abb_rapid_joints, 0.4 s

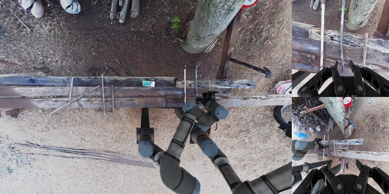R joints -138 -85 -87 -103 119 -53, 288 -575 400, 32 38 -87, 12 -93 -36, 88. L joints -129 -111 -106 -50 94 -49, 381 -204 69, 10 2 -99, 18 -98 0, 47. Camera 618 251 1147, -21 -1 -98, -1 -100 1
T_ROB_R: MoveAbsJ [-137.9,-85.2,-86.5,-102.9,119.2,-53.1], vmax, fine, tool0;
T_ROB_R: g_MoveTo 87.5;
T_ROB_L: MoveAbsJ [-129.2,-110.6,-105.6,-50.3,94.3,-49.5], vmax, fine, tool0;
T_ROB_L: g_MoveTo 47.0;

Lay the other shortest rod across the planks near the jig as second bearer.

T_ROB_R: g_MoveTo 87.6;
T_ROB_L: MoveAbsJ [-136.0,-121.2,-89.6,-55.4,96.2,-56.3], vmax, fine, tool0;
T_ROB_L: g_MoveTo 46.4;
